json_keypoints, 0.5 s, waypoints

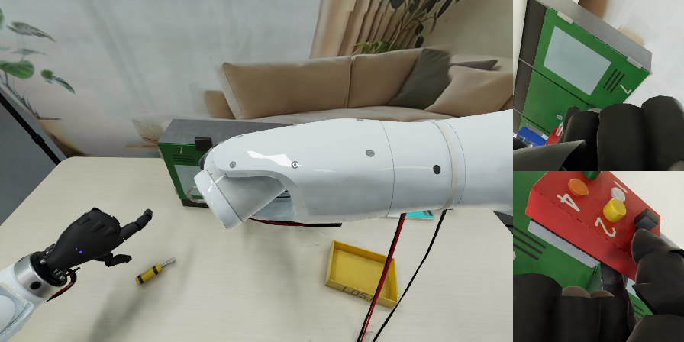R 495 67 236, 2 28 -96, -100 1 -2, 22, tips -5 -137 190, -3 -165 188, -20 -127 109, -5 -129 101, 11 -124 92. L 442 289 170, 66 -24 -71, 57 -45 68, 95, tips -65 75 187, -56 184 194, -34 122 110, -15 126 104, -3 128 97. Camera 161 -12 613, 71 1 -70, 0 -100 -1
{"right": {"points": [492.6, 33.8, 351.6, 516.5, 66.8, 236.8, 474.4, 67.1, 235.8], "thumb": [-4.8, -137.0, 189.5], "index": [-3.4, -165.5, 188.2], "middle": [-19.8, -126.9, 109.2], "ring": [-4.9, -128.9, 101.0], "little": [11.0, -124.3, 92.3]}, "left": {"points": [362.2, 317.7, 255.5, 474.5, 263.4, 209.4, 408.5, 315.1, 130.8], "thumb": [-64.7, 74.9, 187.5], "index": [-56.0, 184.0, 194.3], "middle": [-33.5, 122.3, 109.8], "ring": [-14.8, 126.0, 104.5], "little": [-2.8, 128.1, 97.1]}}

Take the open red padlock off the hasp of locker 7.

{"right": {"points": [492.0, 31.5, 349.5, 504.5, 64.6, 234.4, 484.5, 64.8, 234.0], "thumb": [-5.3, -137.1, 189.7], "index": [-3.5, -165.7, 188.4]}, "left": {"points": [362.1, 317.7, 255.5, 474.5, 263.4, 209.4, 408.4, 315.1, 130.7]}}
